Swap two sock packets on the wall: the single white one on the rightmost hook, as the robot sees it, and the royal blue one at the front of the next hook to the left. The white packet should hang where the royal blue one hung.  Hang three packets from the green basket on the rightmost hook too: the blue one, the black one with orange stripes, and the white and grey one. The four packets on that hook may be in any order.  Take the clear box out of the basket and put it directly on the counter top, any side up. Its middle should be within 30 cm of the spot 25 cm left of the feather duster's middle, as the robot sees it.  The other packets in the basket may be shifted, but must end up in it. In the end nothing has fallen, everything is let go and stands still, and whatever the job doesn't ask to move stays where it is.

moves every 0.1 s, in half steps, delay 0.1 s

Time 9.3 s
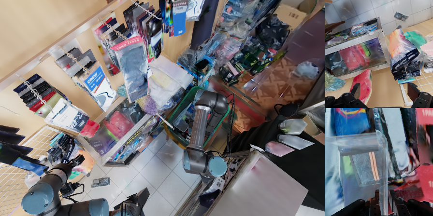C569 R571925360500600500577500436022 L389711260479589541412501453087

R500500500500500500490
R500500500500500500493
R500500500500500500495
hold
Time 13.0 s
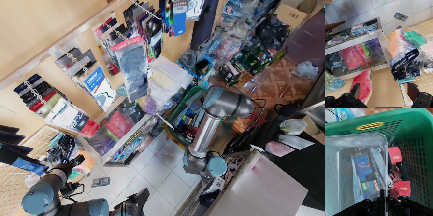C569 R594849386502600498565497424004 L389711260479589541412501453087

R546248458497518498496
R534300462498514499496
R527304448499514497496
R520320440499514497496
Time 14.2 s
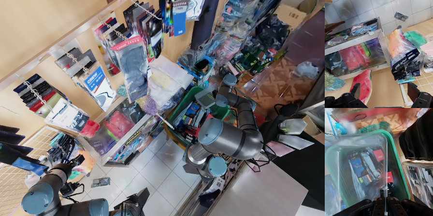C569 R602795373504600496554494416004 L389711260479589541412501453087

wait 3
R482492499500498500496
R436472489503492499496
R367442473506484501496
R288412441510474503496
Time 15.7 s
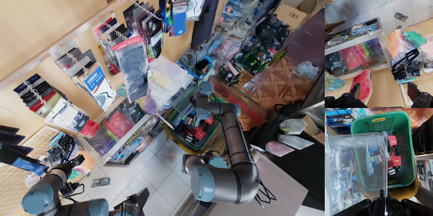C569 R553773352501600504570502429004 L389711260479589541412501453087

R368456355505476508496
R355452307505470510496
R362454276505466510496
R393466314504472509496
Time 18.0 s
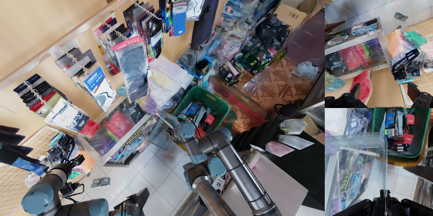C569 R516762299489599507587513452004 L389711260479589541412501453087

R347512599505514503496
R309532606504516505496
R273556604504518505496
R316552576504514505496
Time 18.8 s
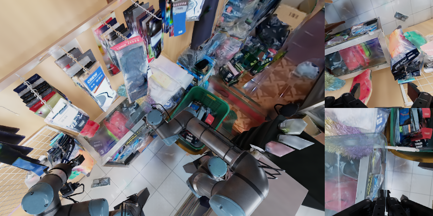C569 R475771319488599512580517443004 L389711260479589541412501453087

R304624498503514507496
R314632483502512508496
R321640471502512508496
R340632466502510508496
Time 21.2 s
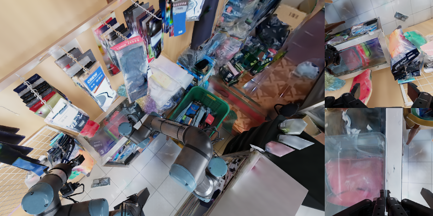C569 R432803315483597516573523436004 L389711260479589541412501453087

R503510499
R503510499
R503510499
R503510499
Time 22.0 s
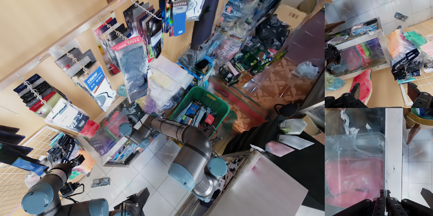C569 R432806315483597516573523436004 L389711260479589541412501453087

R503510499
R503510499
R503508499
R503506499
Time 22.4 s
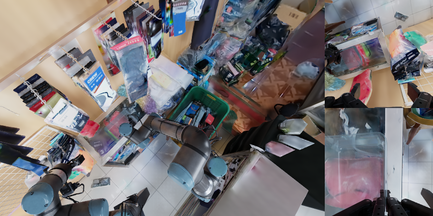C569 R432806315483597516573523436004 L389711260479589541412501453087

R503504499
hold
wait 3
R500500500498500499536
R500500500500500500536
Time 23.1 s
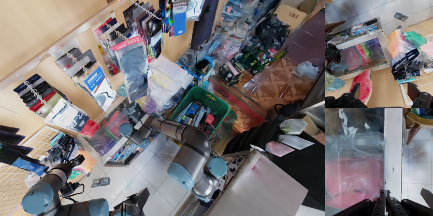C569 R433807315483597515573523436004 L389711260479589541412501453087

R500500500500500500536
R499498502500500500536
R500486500500500500524
R501474498500500500510
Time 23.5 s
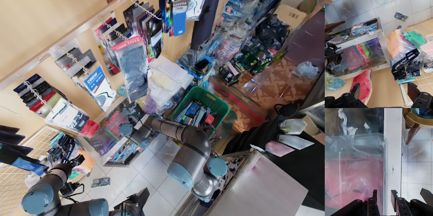C569 R433807315483597515573522436035 L389711260479589541412501453087

R505464496
R506454494
R506454494
R506452494
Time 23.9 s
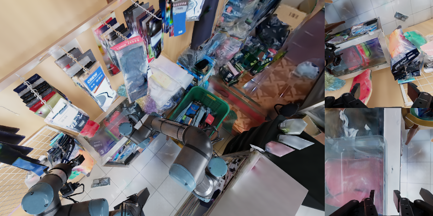C569 R434804315484598515573522435040 L389711260479589541412501453087

R507452492
R507450492
R507448492
R507452492
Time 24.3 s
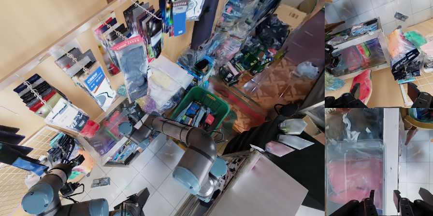C569 R434799314484598515573522435040 L389711260479589541412501453087

R504462493
R503474495
R499484497
R499490497
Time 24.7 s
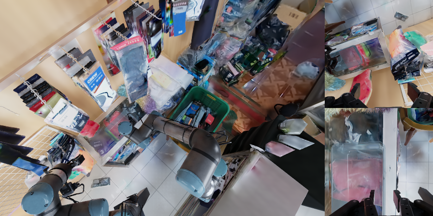C569 R435795314484598515573522435040 L389711260479589541412501453087

R498494499
R498496499
R498496499
hold
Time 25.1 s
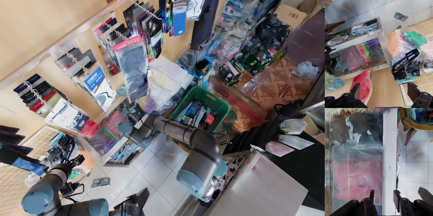C569 R435794314484598515573522435040 L389711260479589541412501453087

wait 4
R503500502
R510498503495502501500
R519496504489502503500
R532492505482504506500
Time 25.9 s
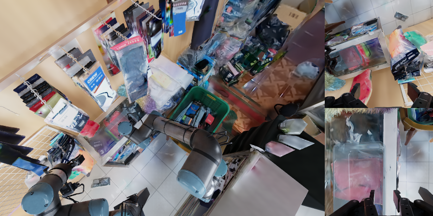C569 R435793314483597515573523435040 L389711260479589541412501453087

R545488506474506508500
R556480508467508513500
R566472507460510516500
R571462506454512521500
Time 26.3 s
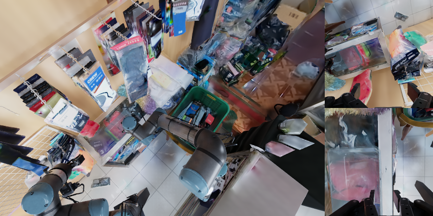C569 R440791314480598506571518432040 L389711260479589541412501453087

R577450504450514528500
R579436501447516533500
R579422501445520541500
R578404503445524548500
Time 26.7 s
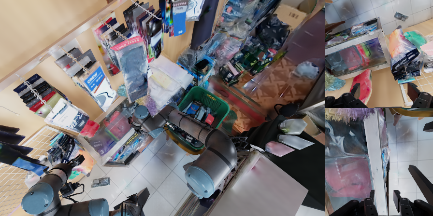C569 R449786315470595488565511425040 L389711260479589541412501453087

R573388507445528556500
R569372514447534564500
R567356524450538570500
R564342537453544577500
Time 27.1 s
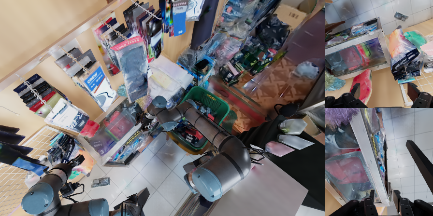C569 R458773316448581472555506416040 L389711260479589541412501453087

R568330550459548583500
R572320567466554587500
R579314583474558589500
R591310597480564591500
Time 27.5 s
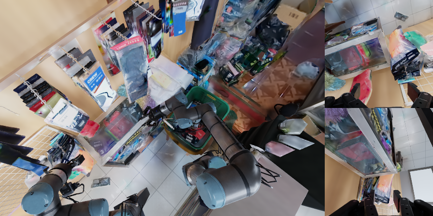C569 R465756320423557471539504408040 L389711260479589541412501453087

R606312611487568590500
R622316619493572589500
R641324623499574586500
R657334623506576583500
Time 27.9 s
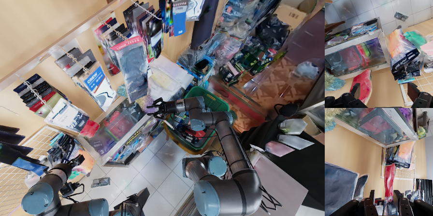C569 R477730333402518494507506400040 L389711260479589541412501453087

R672348618509578578500
R684364609512578573500
R691380597515578568500
R692398584518574560500
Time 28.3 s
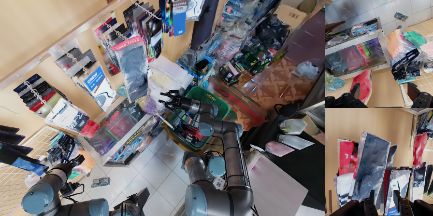C569 R496711348405484526473505404040 L389711260479589541412501453087

R689414570517570553500
R677428556516564547500
R662444542514558539500
R640456531513550533500
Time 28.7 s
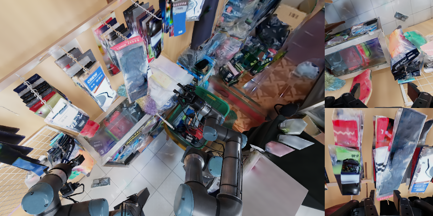C569 R516700356420463547448503414040 L389711260479589541412501453087

R614468520511540525500
R583480513507528519500
R554488507504518512500
R532494505503510507500
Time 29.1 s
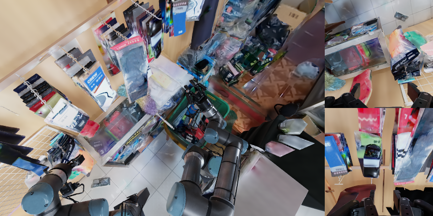C569 R533695360437451560432499427040 L389711260479589541412501453087

R517498503501506503500
R509500501
R506502501
R503502502
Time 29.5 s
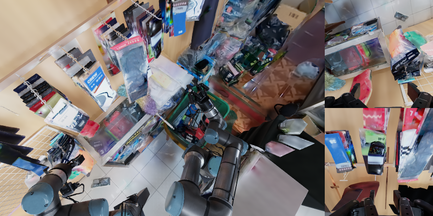C569 R535694360440449561430498429040 L389711260479589541412501453087

hold
hold
L502500504
L507500511502496497500
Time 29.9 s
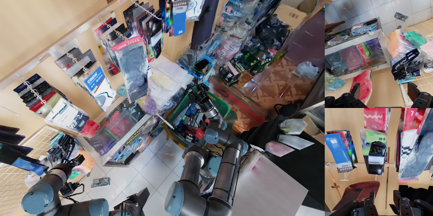C569 R536694360440449562429498429040 L389711260479589541412501453087

L515498525502492492500
L526498542506486487500
L538496561507482481500
L552494576508476475500
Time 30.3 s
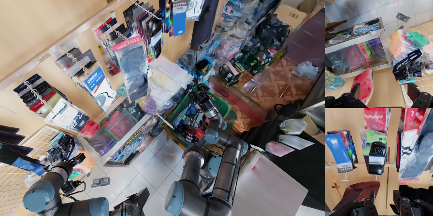C569 R536694360440449562429498430040 L391711262480589541413504450087

L564494591510472468500
L578494603510466464500
L590496613510462460500
L602498621508458456500
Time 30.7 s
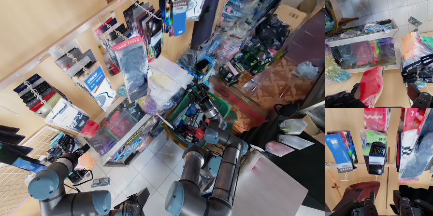C569 R536694360440449562429498429040 L398710272486589543421516441087

L614500625507456453500
L625502625505454449500
L635502624503454448500
L642504621501452449500
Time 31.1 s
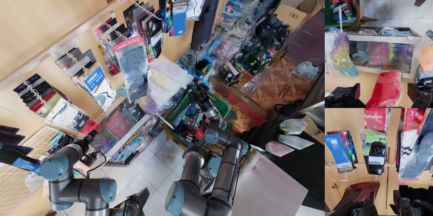C569 R536694360440449562429498429040 L411710287495590544437532429087

L649506616498452450500
L651508610495454450500
L651510601493456454500
L648512592490458454500
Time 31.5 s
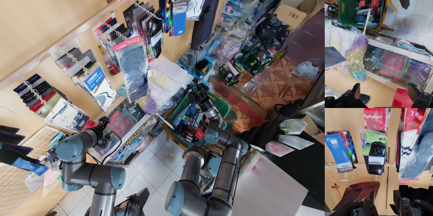C569 R536694360440449562429498429040 L428711301506590544461542418087

L642512582490460459500
L635512570489462461500
L623512560490468466500
L606510548490472470500
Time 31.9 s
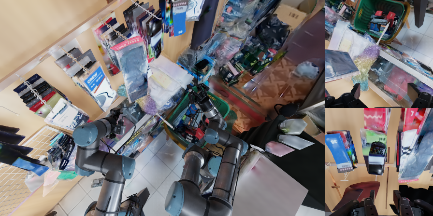C569 R536694360440449562429498429040 L445713311514590542483544412087

L587508538490478478500
L563506527493484484500
L541504518496490491500
L524502510499494495500
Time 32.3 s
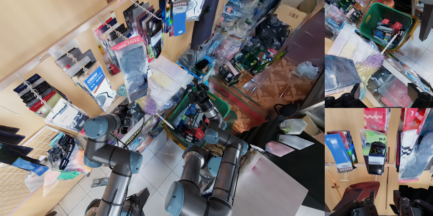C569 R536694360440449562429498429040 L456714316519590540497542409087

L513502506
L508500502
L503500502
hold
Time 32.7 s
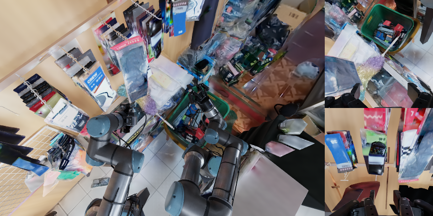C569 R536694360440449562429498429040 L458714317520589540499541409087

hold
L504498505
L511488513500496496500
L525472529502490492500
L539450547504482486500
L557430567505474480500
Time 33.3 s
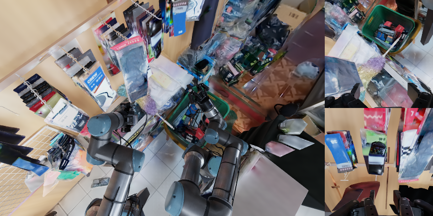C569 R536694360440449562429498429040 L459713318520589540500541409087

L574410587507468474500
L590394602508462467500
L606378611508456463500
L621366620508454456500
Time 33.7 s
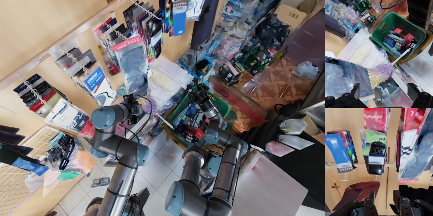C569 R536694360440449562429498429040 L468703328524586546517543411087

L634358623507450450500
L647352624507448446500
L656350620506448440500
L664348616503448437500
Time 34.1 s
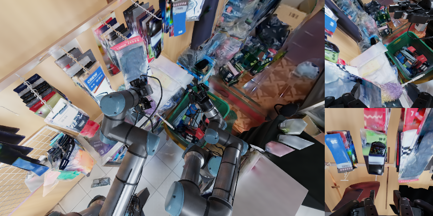C569 R536694360440449562429498429040 L483687343530579554543539419087

L667350606501450433500
L668354597499454429500
L667360587497456428500
L663368575494460429500
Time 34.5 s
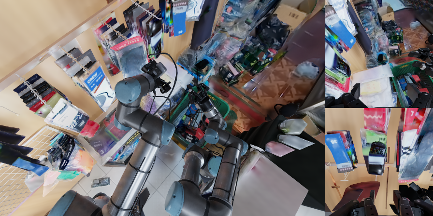C569 R536694360440449562429498429040 L503669356538569562568525431087

L655378564493464430500
L647388551491468434500
L634402541491472438500
L619414532491476445500
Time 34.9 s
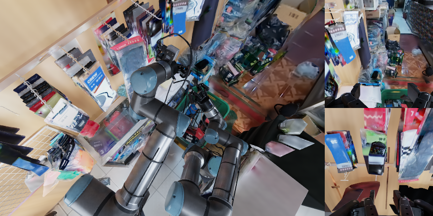C569 R536694360440449562429498429040 L522654365546558567582501443087

L600428523491480453500
L578444517492486463500
L557458511495490474500
L535474507497494482500
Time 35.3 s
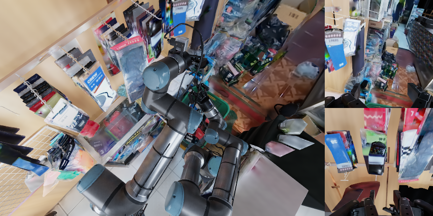C569 R536694360440449562429498429040 L535645368552550569585482450087

L519484504499496490500
L508492502
L503496502
hold
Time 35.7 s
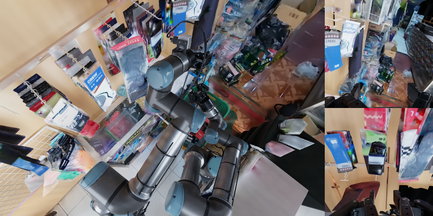C569 R536694360440449562429498429040 L538643369553548570584476452087

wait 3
R502496501
R504484509501498503500
R511466521502496504500
R517444538503492507500
R522420556505490508500
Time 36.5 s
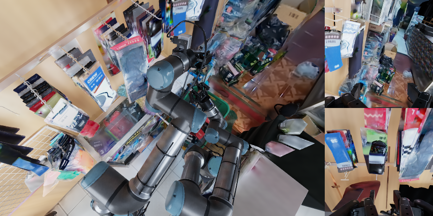C569 R536693361440449561430497429040 L538642369553548570585476452087

R530400574504486509500
R536384594504482512500
R542372612506478513500
R547366631507476516500
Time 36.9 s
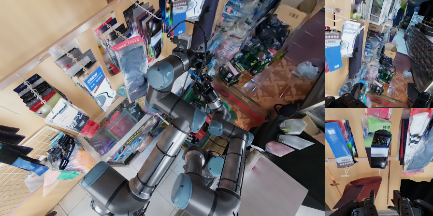C569 R540681370439445557434496425040 L538642369553548570585476452087

R550364649507472516500
R551368667508468517500
R549378682508466517500
R546392694508462517500
